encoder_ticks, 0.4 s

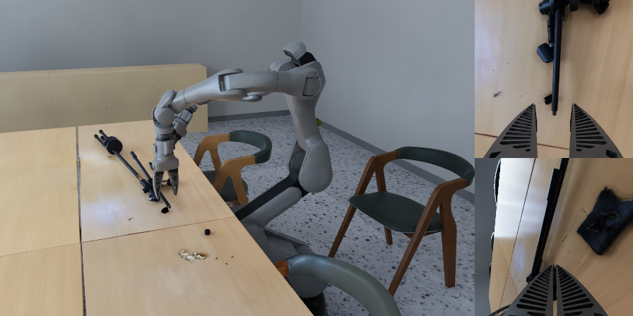R joints -75 -64 5 -89 153 -45 -42, 412 -330 118, 55 48 -69, -50 -47 -73, 2. L joints -29 19 119 -72 -56 57 -46, 431 115 83, 1 -1 -100, -96 -30 -1, 66. Base. Camera 491 1762 831, -20 -92 -34, -98 21 0
1199,1317,2106,1034,3785,1539,1572,2,1718,2262,3402,1230,1408,2694,1529,66,0,0,2048

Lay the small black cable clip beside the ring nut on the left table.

1327,1316,2019,1246,3736,1408,1619,0,1739,2244,3407,1262,1414,2685,1519,67,0,0,2048
